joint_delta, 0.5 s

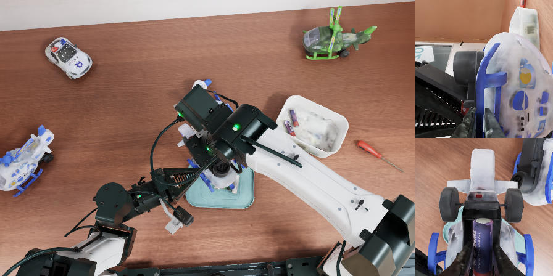R joints 44 99 89 -62 0 10, 280 23 190, 23 21 -95, 57 -82 -4, 13. L joints -15 80 4 72 52 91, 223 49 169, 38 -92 -4, -4 3 -100, 5. Camera 54 33 900, 32 -2 -95, -6 -100 0

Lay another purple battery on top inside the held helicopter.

R502478473509499501496 L500500500500500500495
